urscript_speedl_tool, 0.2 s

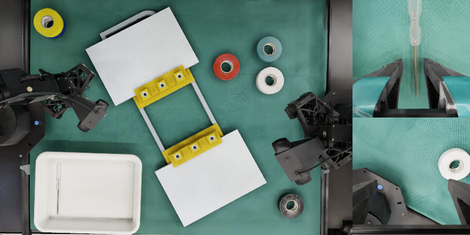R 286 665 -36, -6 100 -1, -55 -2 84, 70. L -264 870 54, 1 100 0, -64 1 -76, 22. Camera 884, 2 100 -2, 100 -2 0

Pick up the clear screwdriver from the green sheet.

speedl(in_tool([0.000, 0.000, 0.000, 0.00, 0.00, 0.00]), a=5) # right
rq_move(2) # right
speedl(in_tool([0.006, -0.002, -0.011, 0.05, 0.02, 0.00]), a=5) # left
rq_move(176) # left
